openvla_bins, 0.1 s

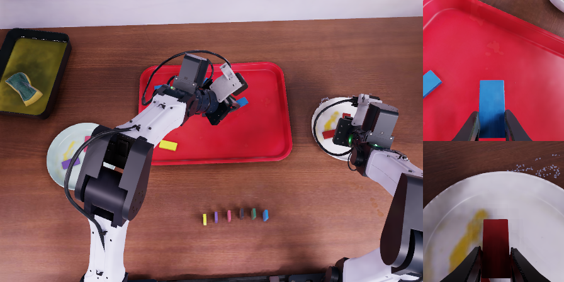R 356 -45 935, 8 -36 93, 98 19 -2, 19. L 58 -97 936, 69 -1 73, 46 78 -42, 19. Camera 902, 0 -36 -93

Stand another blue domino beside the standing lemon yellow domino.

125 131 122 123 124 135 34 125 132 122 117 126 118 35
